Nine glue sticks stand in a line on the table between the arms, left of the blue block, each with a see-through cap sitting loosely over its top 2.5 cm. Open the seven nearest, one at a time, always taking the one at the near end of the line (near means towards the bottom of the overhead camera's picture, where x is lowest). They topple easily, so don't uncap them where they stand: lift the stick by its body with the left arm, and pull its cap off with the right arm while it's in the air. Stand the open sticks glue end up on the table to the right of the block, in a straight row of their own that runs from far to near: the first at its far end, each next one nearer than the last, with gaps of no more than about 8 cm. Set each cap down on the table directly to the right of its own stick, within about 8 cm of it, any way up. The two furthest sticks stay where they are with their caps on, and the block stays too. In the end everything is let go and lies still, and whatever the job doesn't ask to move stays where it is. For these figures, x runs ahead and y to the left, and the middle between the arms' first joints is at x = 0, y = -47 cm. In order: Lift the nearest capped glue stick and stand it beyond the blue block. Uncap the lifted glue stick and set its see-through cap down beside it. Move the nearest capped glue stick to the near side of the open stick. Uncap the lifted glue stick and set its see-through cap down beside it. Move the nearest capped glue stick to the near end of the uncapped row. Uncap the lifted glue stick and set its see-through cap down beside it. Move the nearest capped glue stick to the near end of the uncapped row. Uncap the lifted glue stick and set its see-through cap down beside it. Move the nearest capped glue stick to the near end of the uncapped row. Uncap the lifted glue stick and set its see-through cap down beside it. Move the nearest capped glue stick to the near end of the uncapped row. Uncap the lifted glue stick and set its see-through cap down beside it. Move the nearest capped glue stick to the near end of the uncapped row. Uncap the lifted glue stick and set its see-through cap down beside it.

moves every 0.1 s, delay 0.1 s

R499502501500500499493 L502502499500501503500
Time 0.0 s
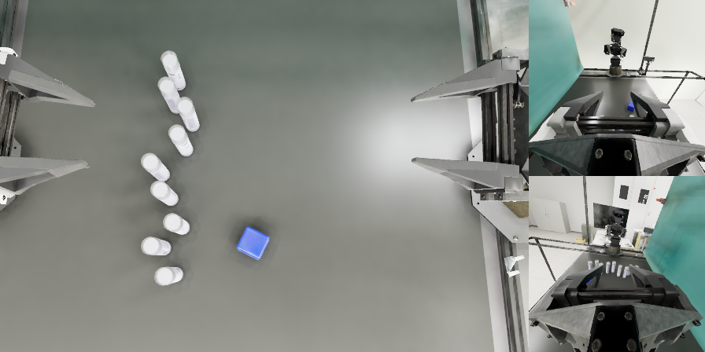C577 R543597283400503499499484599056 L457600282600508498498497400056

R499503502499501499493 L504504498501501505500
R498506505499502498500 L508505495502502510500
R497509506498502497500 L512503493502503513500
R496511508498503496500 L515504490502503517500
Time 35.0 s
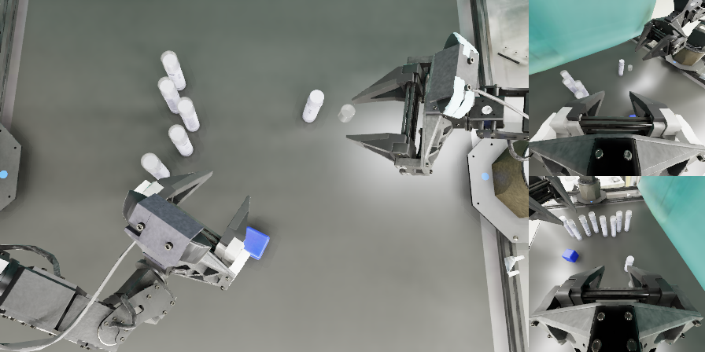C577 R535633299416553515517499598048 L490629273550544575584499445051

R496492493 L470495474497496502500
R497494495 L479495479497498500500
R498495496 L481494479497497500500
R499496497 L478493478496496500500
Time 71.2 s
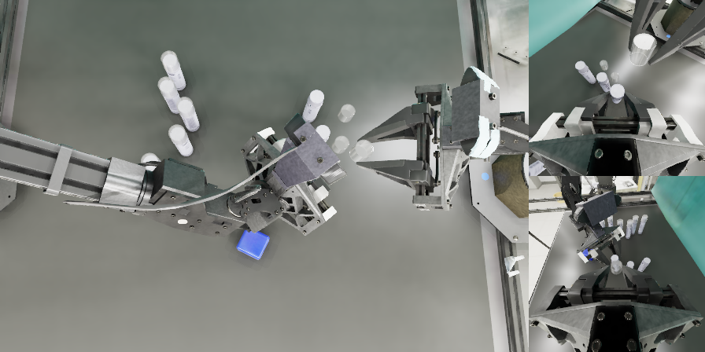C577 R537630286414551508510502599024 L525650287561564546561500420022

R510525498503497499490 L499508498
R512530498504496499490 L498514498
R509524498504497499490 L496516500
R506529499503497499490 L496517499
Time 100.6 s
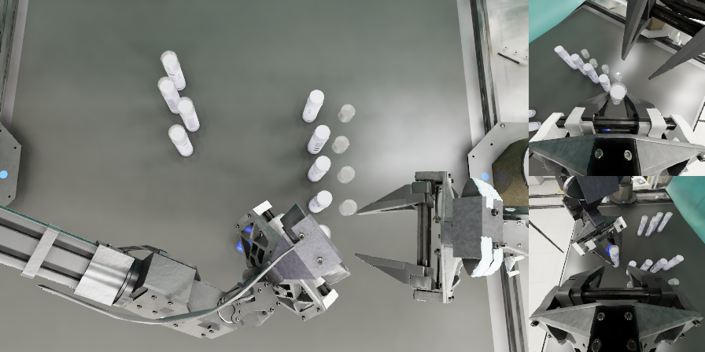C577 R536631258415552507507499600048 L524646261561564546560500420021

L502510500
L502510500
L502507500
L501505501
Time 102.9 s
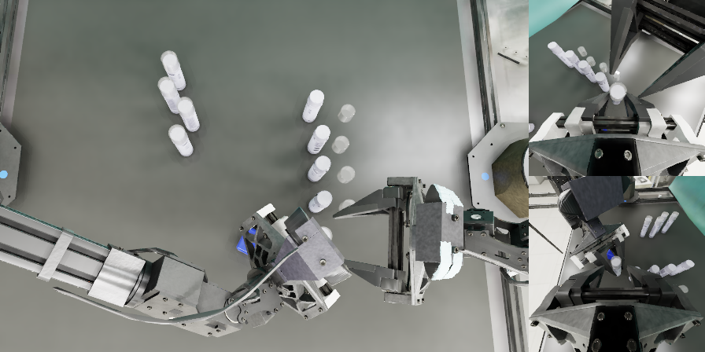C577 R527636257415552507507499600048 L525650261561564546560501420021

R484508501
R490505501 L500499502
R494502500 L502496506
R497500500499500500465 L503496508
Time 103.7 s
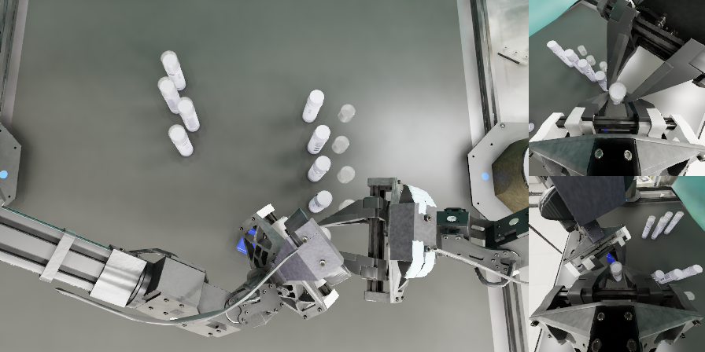C577 R523638258415552507507499600024 L525650261561564547560501420021

R499500501500500500491 L500497500500501500493
R499487501 L500497501500500500493
R499473501 L500497501500500500493
R505464501 L500496500
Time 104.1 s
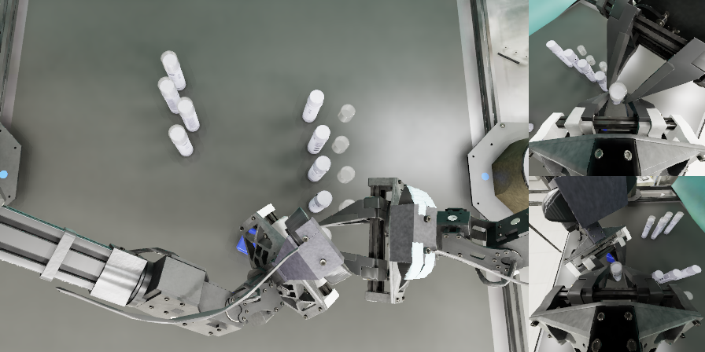C577 R523635258416553507506497600024 L525651261561565546560501420021

R512462501497502502490 L500497500
R524480500497502502490 L500497498
R534497498 L499497497
R541510499 L499497496
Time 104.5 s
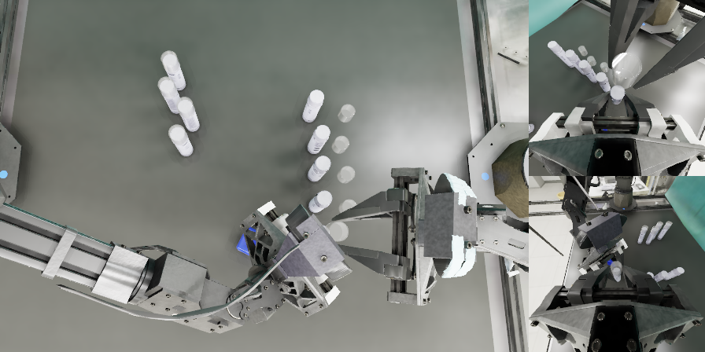C577 R529626258414551507508499600024 L525651262560565547561501421021

R530511501 L499497496
R520522502 L499501496
R516535504 L499505496
R516543502 L499509496
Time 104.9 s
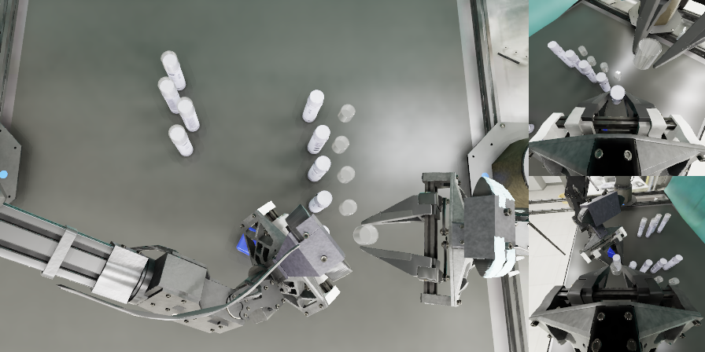C577 R538631258414551507510502600024 L525650261561564547560501420021

R512530501503498498490 L498509497
R508531502504498498490 L497513497
R504538504503499499490 L497517497
R504546503503498499490 L496519498
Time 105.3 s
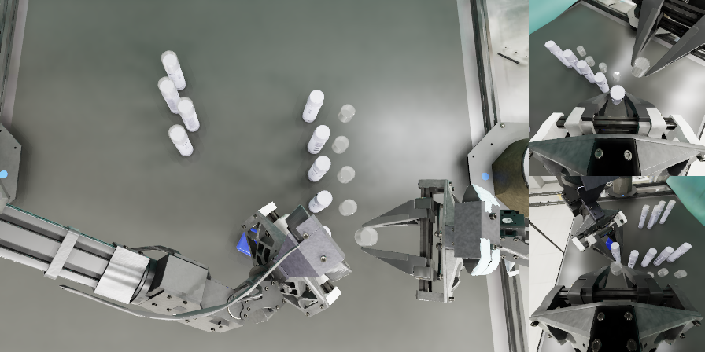C577 R540643258415551507510502600024 L526652261562564546560500420021

R504533503503498499490 L496516497
R505533504504498499490 L496516498
R504538504503499499490 L495518498
R505528504503499499490 L495516498
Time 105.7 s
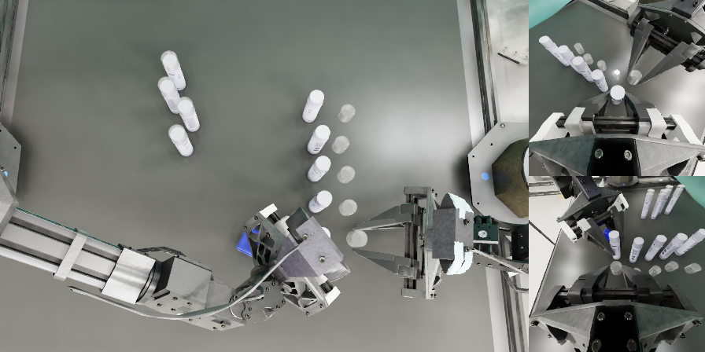C577 R540655258415551507509501600024 L526655261562564546560499420021

R505522505503498499490 L494518498
R505520505 L494520498
R506522506 L494522498
R505520506 L494523498
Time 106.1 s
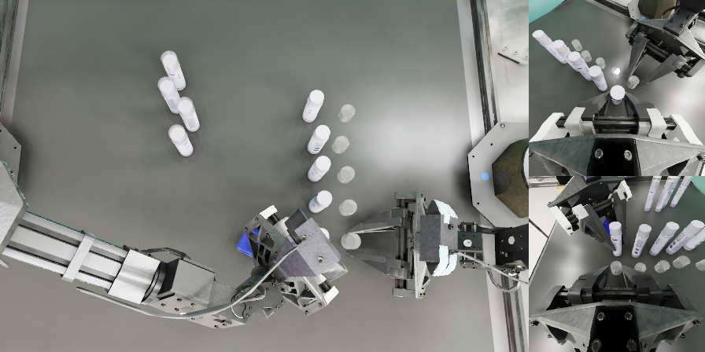C577 R540662257414551506508500600024 L526659261562563546560499420021

R505513506 L494517498
R505507506 L492517498
R506505506 L492517498500500503490
R506505506 L492517498500501503490
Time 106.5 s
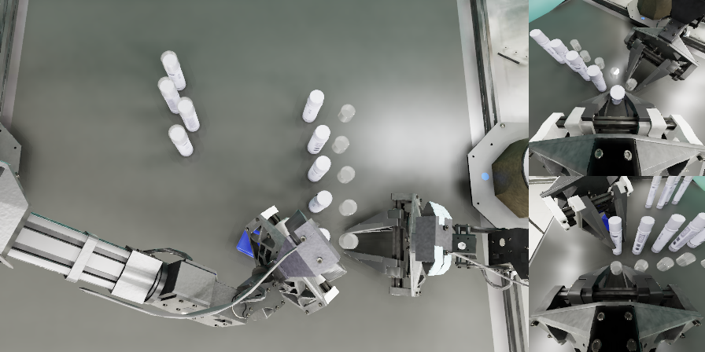C577 R539664257414550506507500600024 L527659261563562546560498420021

R506505506501501498514 L494512498500501504514
R506505506 L496505499500500504509
R506504506501501498511 L496506499500500504517
R505502505 L498503498500500502511
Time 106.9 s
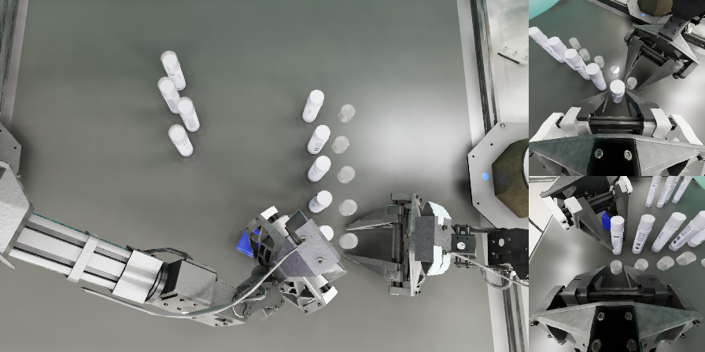C577 R540664258414551507507499600037 L526660261562564546560500420035

R505502506 L498503499500500501507
R505502505 L498503500
R504501505 L499503499
R505502505 L498503498
R506495505 L496489496
R508489505 L494474495
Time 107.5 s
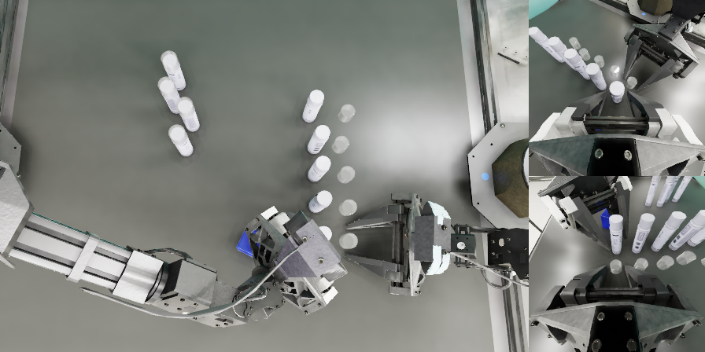C577 R540664258415552507508499600038 L526660261561564546560501420041

R509483504 L491461491
R511482505 L489452488
R511483505 L487452486
R510481504501501499512 L476462492499498499510
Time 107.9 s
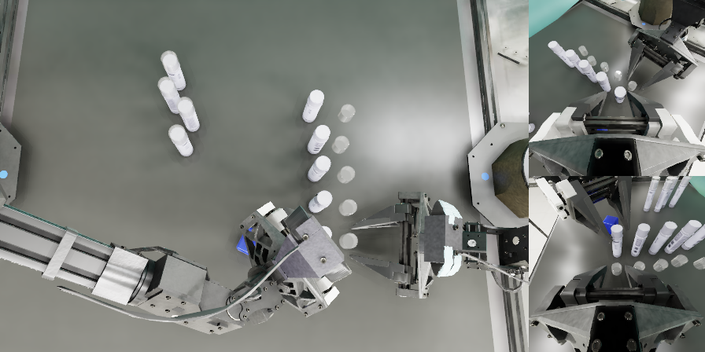C577 R541658257414551507508500600038 L524647261560564547561501421041

R509479502501500499512 L467472499499495500510
R508479501500501499506 L462479504499493501506
R504480498 L459487508499492501500
R500480494 L457494511500492500500
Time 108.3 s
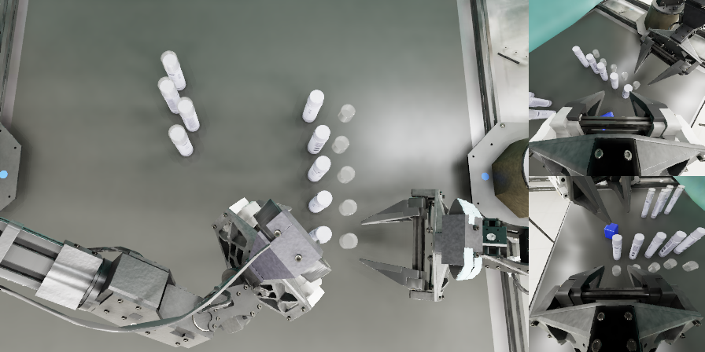C577 R543650257415552508508498600049 L513638263556564552568500426051

R496479491 L456498513500492501500
R498486493 L469499507500495501500
R496486492 L469499508500495501500
R495484491 L463500511500493501500
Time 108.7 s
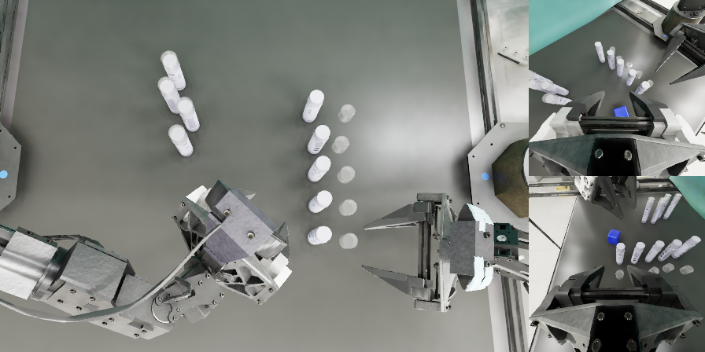C577 R541644254415552508508498600049 L503637268552564557574500433051

R493481489 L457500512500492501500
R496487491 L468501508501495501500
R496487491 L468502508501495502500
R496486491 L463503511500493502500
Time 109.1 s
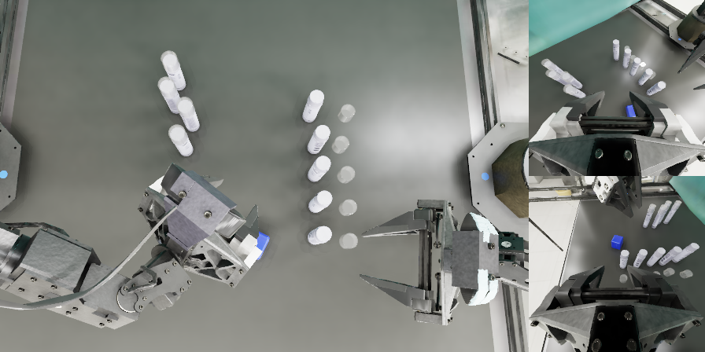C577 R539639251415552508508498600049 L492636273547564561580499440051

R494484489 L458502514500491501500
R496488492 L469503509501494502500
R497490493 L469508510501494502500
R497489493 L465513514501492502500
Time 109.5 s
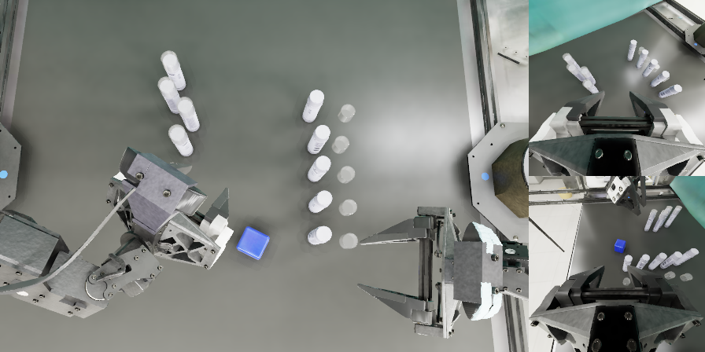C577 R537635248415552508508499600049 L482635278541564566586499448051

R496487492 L460514518500490502500
R497490494 L471511512501494503500
R498493496 L479518511501495503500
R499494496 L484524511501494503500
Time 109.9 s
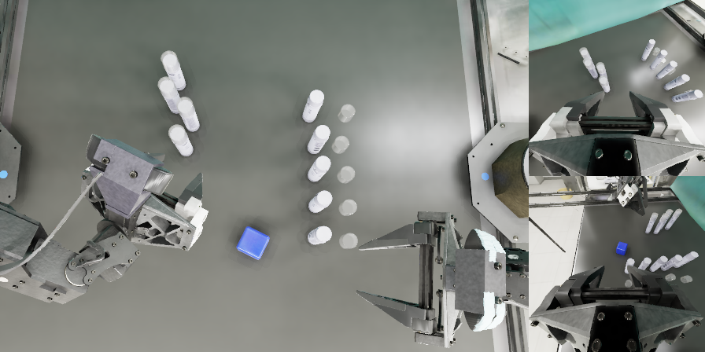C577 R536632247415552508508499600049 L473638282535564569590498456051

R499494497 L485526512501494503500
R499494497 L487526512501495503500
R499495497 L488523511502496504500
R500496497 L489518508502497504500
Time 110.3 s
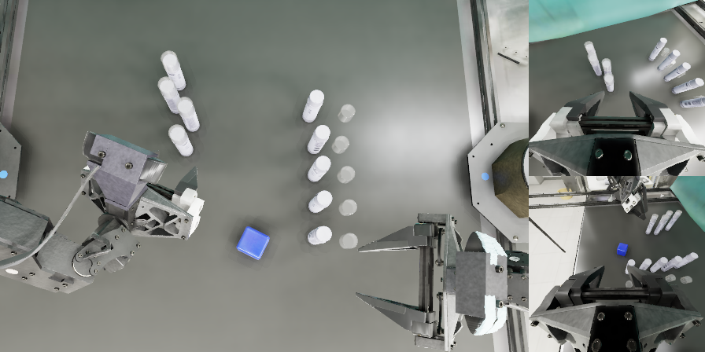C577 R536631246415552508509499600049 L471643285531564570593496462051

R500497498 L490517507502498504500
R500497498 L490517506502498504500
R500498499 L491518507502498504500
R500498499 L491518507502497504500
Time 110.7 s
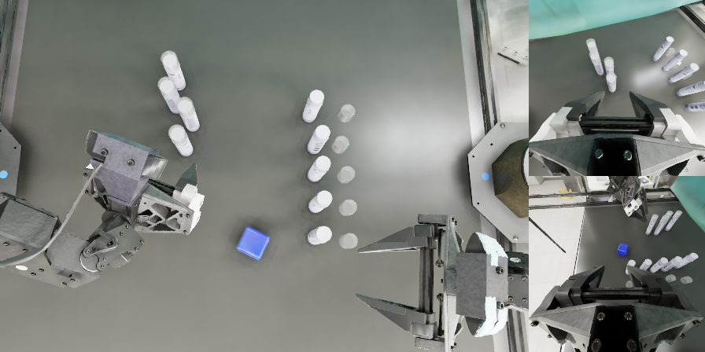C577 R535631246415552508509499600049 L471646287530564571593496464051

R500498499 L491518507501497504500
R500498499 L490516506501498504500
R500498499 L490513505502499504500
L491511504502499504500
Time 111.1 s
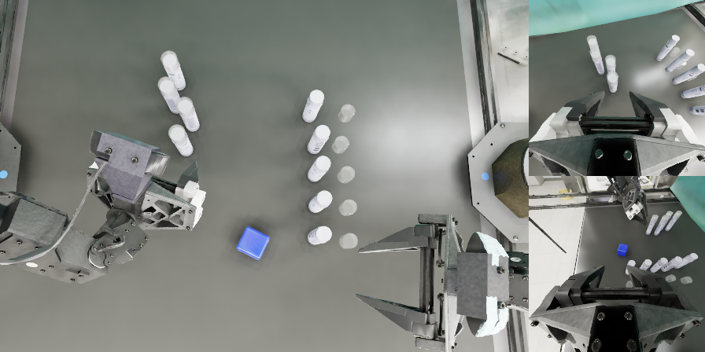C577 R535631246415552508508499600049 L470648288528564571594496467051

L492510503502500504500
L491510503502500504500
L492509503501500504500
L491510502501500504500
L491510503502499504500
L491510503502499504500
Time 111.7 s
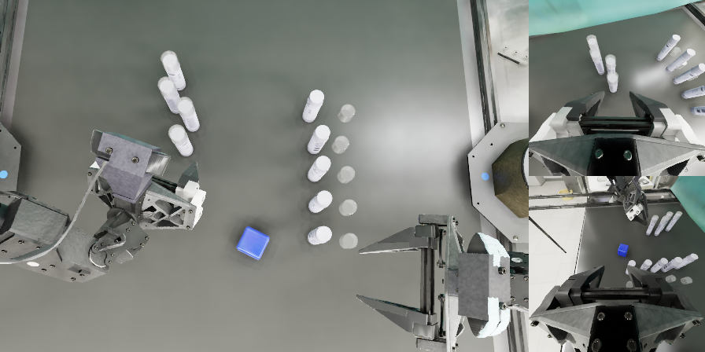C577 R536631246415552507508499600049 L470648288528564572594497466051

L491509502502499504500
L491509502502500504500
L491509502501500504500
L491509502501500504500
L491509502501499503500
L491509502502499503500
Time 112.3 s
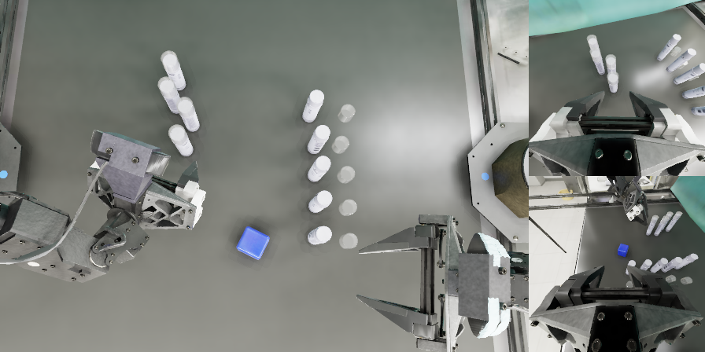C577 R536631246415552507508499600049 L470648288528564572594497466051

L492513507502500504500
L492518512502500504500
L492524518501499504494
L492528522501499504494
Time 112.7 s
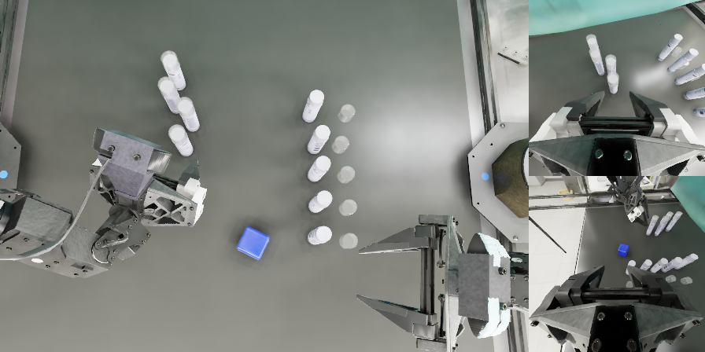C577 R536630245415552507508499600049 L471651290528564572594496466049

L493527521501499504500
L493524519502500504500
L494522516502500505500
L494521514501500504500
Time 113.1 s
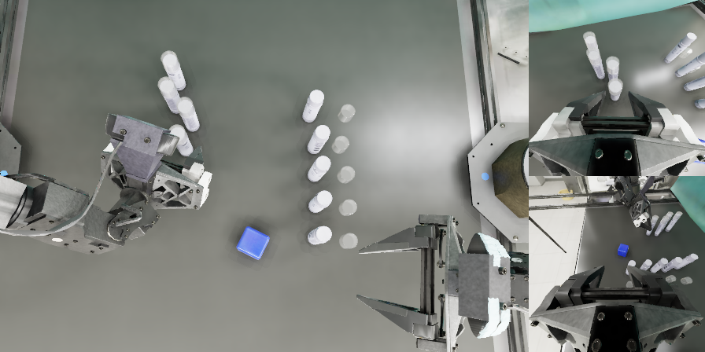C577 R536630245415552507508499600049 L472656297528564572594496467046

L493516510501500504500
L491513506501500504500
L489511503502500505468
L489510502502500504468
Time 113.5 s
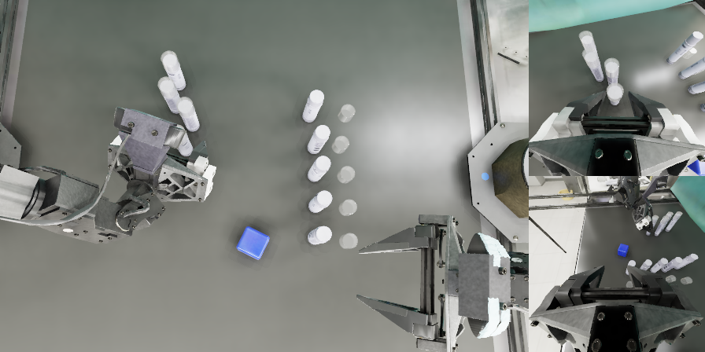C577 R536630245415552507508499600049 L473658299528564572594496466033

L490509502501499504481
L489509502501499504493
L489509502501499504493
L490509501501499504493
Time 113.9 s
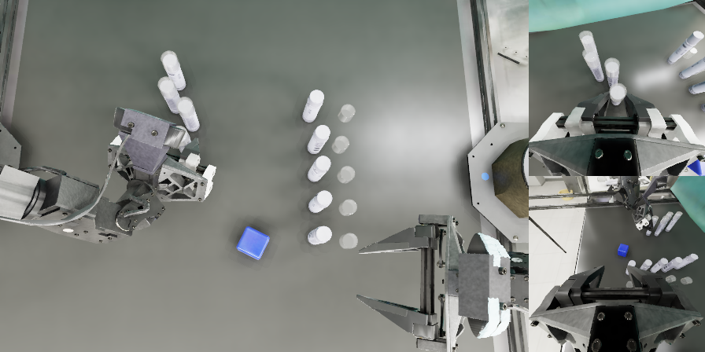C577 R536630245415552507508499600049 L473658299528564572594496466021

L488495497501499504490
L486482492501499504490
L488467486501502503504
L493458481500504502500
L504454474500508501490
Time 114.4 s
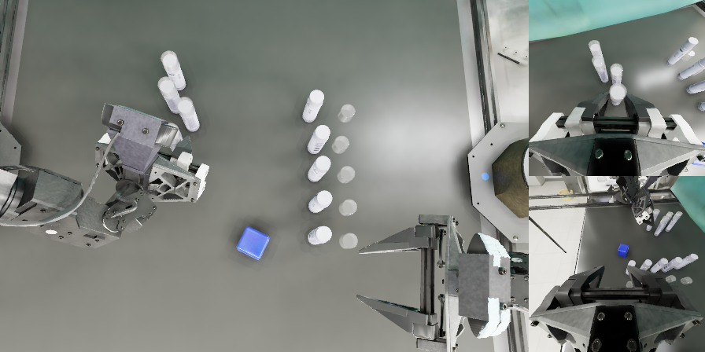C577 R536630245415552507508499600049 L470648296527564572594500465021

L512453469500512501490
L521470467500512500504
L527487467500510500500
L530497468500509501490
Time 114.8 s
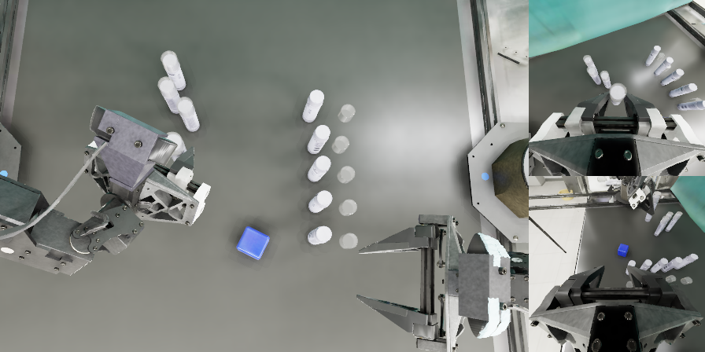C577 R536630245415552507508499600049 L477635287537564568589498454021

L519504478501507502490
L519506478500507502504
L525507475501508503500
L531506470501509502490
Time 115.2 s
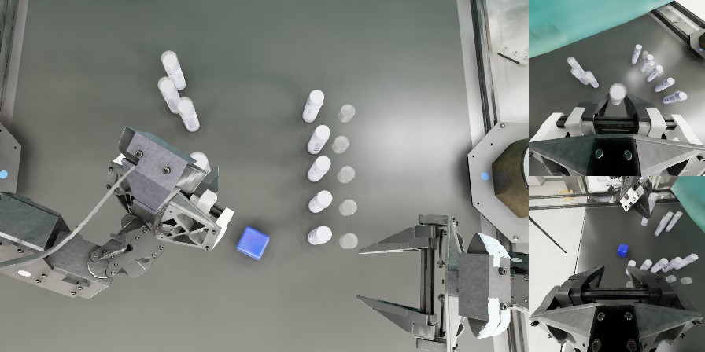C577 R536630245415552507508499600049 L486634280541564565585499447021

L520507476501507502490
L520506476500507502504
L526506474501508502500
L531507470501509502490
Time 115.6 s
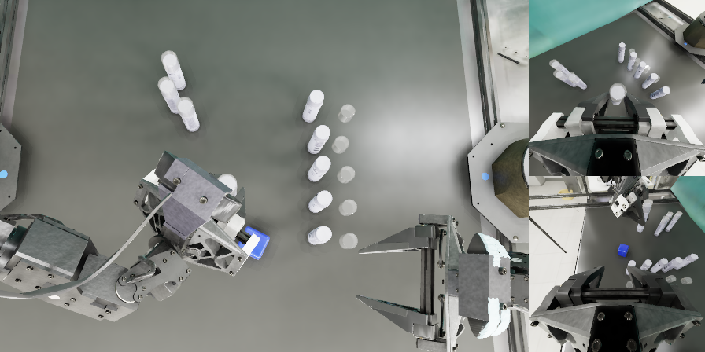C577 R536630245415552507508499600049 L495634274546564562581499441021

L520507476500507501490
L520506475500507501504
L525506473500508502500
L530506468500510502490
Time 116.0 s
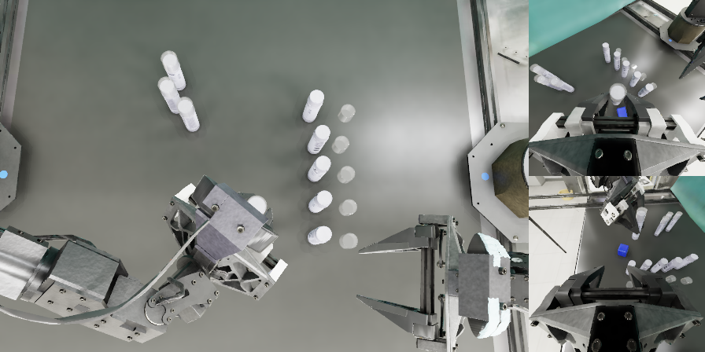C577 R536630245415552507508499600049 L505635267550564558576500435021

L520506475500507501490
L520507475500507501504
L524509471500509501500
L525510470500509501490
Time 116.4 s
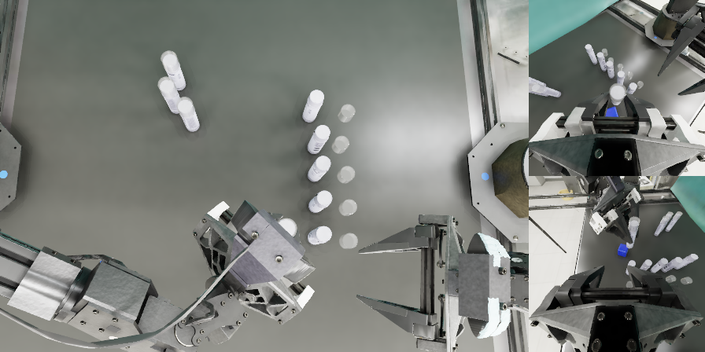C577 R536630245415552507508499600049 L514636260555564554570500429021

L522516471500509501490
L519520473500508501504
L515521476500507501500
L508514482500505501490
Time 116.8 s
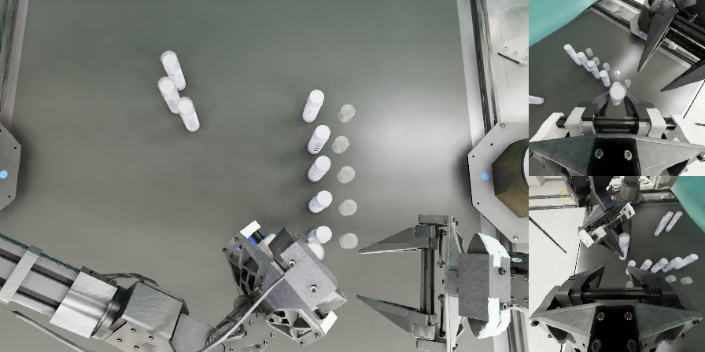C577 R536630245415552507508499600049 L522641254559564549564500424021

L505513484500505501490
L504513486500504500504
L504515486500504501500
L503512487500503500490
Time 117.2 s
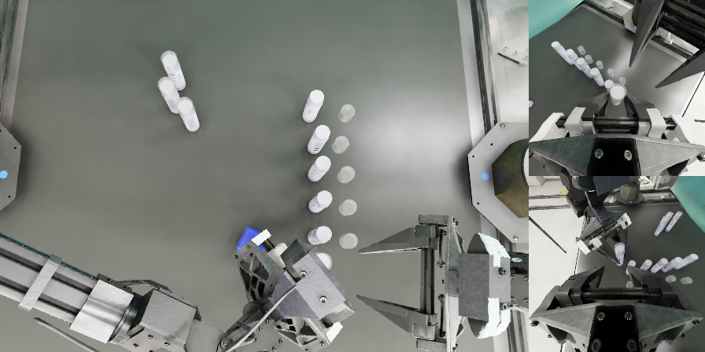C577 R536630245415552507508499600049 L524644251560564547562500421021

L502511487
L501510488500502500504
L500511489
L500511490500502500490
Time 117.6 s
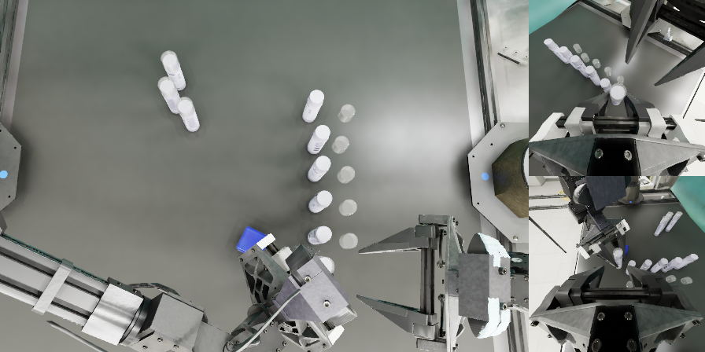C577 R535630245415552507508499600049 L525647250560564547561500421021

L499509490
L499505490500502500504
L498504491
L498504491500501501490
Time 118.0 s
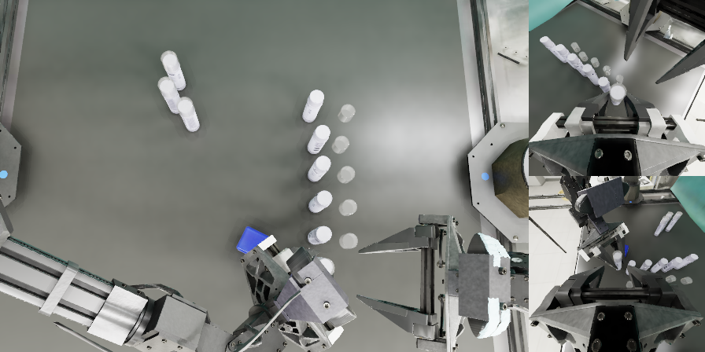C577 R535630245415552507508499600049 L525649250561564547561501421021

L498503490
L497503490500501501504
L497503491
L497504491500502501490
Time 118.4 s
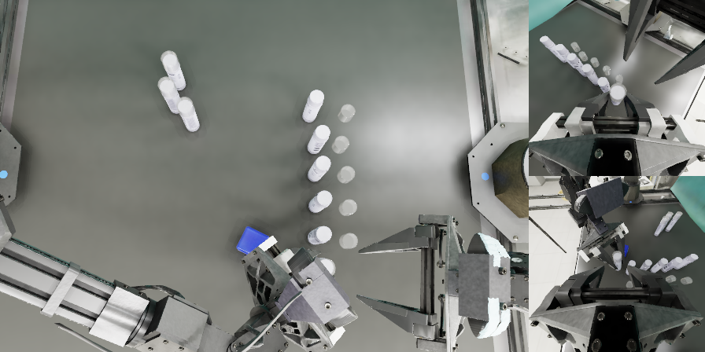C577 R535630245415552507508499600049 L526649250560564547562500421021

L497504491
L497504491500502501504
L497504492
L497503492500502501490
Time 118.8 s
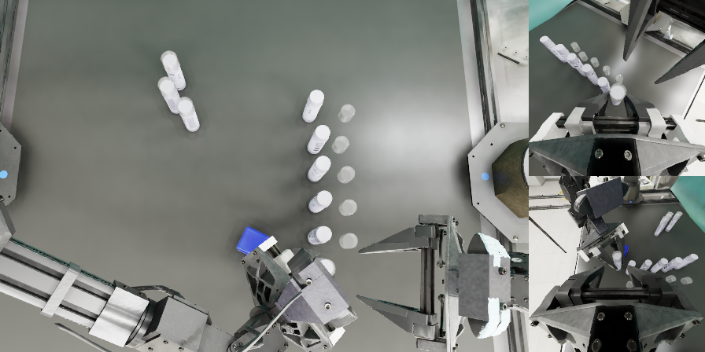C577 R535630245415552507508499600049 L525649250561564547561500421021

L497504493
L497504495500501501504
L497504495
L497504495500501501490
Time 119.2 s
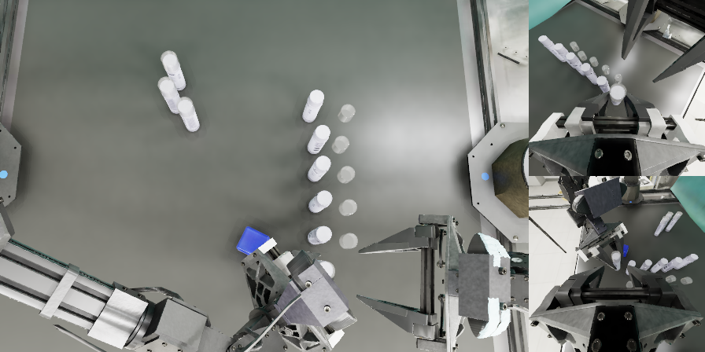C577 R535630245415552507508499600049 L525649249561564547561500421021

L497503495
L497503495500501500504
L498503495
L497503495500501501490
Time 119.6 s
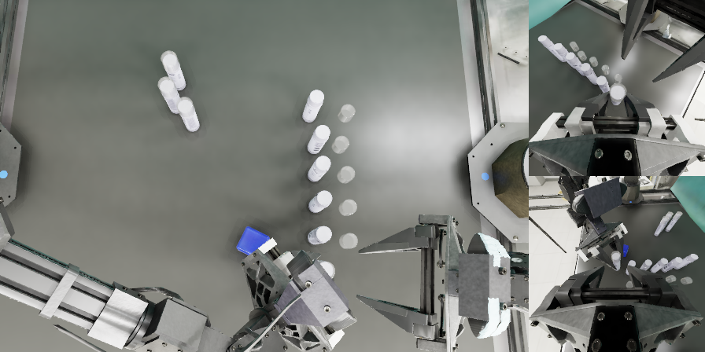C577 R535630245415552507508499600049 L526649249561564547561500421021

L497503495
L497503495500501501504
L497503495
L497503496501501501490
